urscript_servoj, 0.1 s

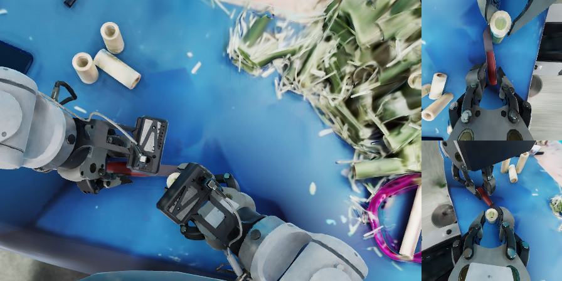R joints -92 -77 58 -106 -85 -29 30, 315 81 63, 39 79 -47, 90 -44 0, 26. L joints 41 -32 -16 -104 49 -37 -34, 323 159 35, 3 -48 -88, -100 -5 -1, 20. Camera 190 8 995, 20 4 -98, 21 -98 0
servoj([-1.5998, -1.3484, 1.0088, -1.8561, -1.4891, -0.5146, 0.5261]) # right
rq_move(200) # right
servoj([0.7113, -0.5668, -0.2740, -1.8123, 0.8571, -0.6407, -0.5901]) # left
rq_move(213) # left

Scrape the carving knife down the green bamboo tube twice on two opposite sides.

servoj([-1.6011, -1.3466, 1.0094, -1.8524, -1.4906, -0.5128, 0.5391]) # right
rq_move(255) # right
servoj([0.7276, -0.5847, -0.2644, -1.7825, 0.8903, -0.6354, -0.5623]) # left
rq_move(255) # left
